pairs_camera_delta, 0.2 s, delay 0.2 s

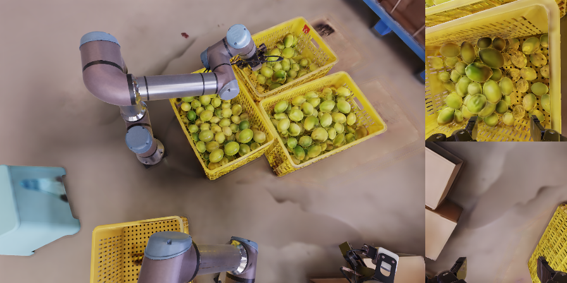R 438 355 649, 39 1 92, -57 -78 24, 88. L 199 -379 1019, 37 -6 93, -81 46 36, 68. Camera 1158, 0 -32 -95

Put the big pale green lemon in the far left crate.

R: grip=+1 | L: position x=-48 y=-4 z=-36 rotation rx=+6.1 ry=+3.8 rz=-5.2 grip=-6
